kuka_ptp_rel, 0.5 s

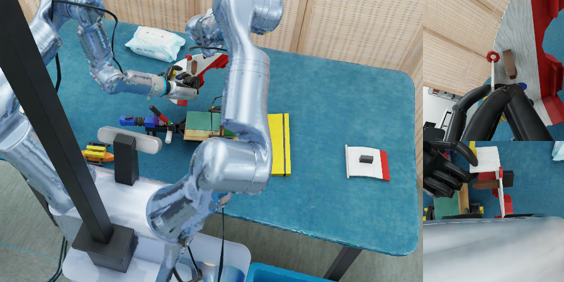R joints 114 -66 -7 -88 37 39 -48, 528 -41 277, -4 30 -95, 99 17 1, 26, tips -7 98 113, -25 118 140, -25 80 84, -39 82 69, -57 80 62. L joints -115 -85 28 -100 13 44 145, 489 39 197, 88 45 -14, 11 -49 -87, 2, tips 21 96 104, 53 102 133, 46 80 85, 53 84 62, 67 80 48. Camera -353 -277 1058, 57 15 -80, 27 -96 1

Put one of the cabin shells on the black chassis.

R: PTP_REL {A1 -0.24, A2 -5.33, A3 -0.30, A4 4.28, A5 0.60, A6 1.09, A7 -0.60}
R: GRIP(25.0)
L: PTP_REL {A1 -1.52, A2 0.65, A3 -0.86, A4 1.65, A5 -0.33, A6 -4.62, A7 3.32}
L: GRIP(0.0)
